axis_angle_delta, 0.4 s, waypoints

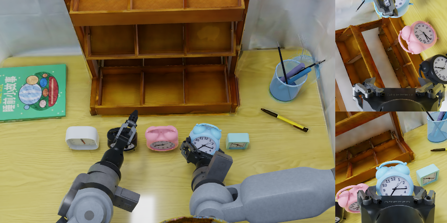R 447 -83 97, 76 -4 -65, -28 -92 -27, 85. L 468 112 179, 88 -24 -41, -30 41 -86, 101. Camera -1 20 1167, 45 0 -89, -1 -100 0

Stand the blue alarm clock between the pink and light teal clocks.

right position: 1.4 -0.1 -1.3; rotation: -0.35 -0.88 0.33 14.8; gripper: 4.4
left position: 0.0 0.0 0.0; gripper: 10.2
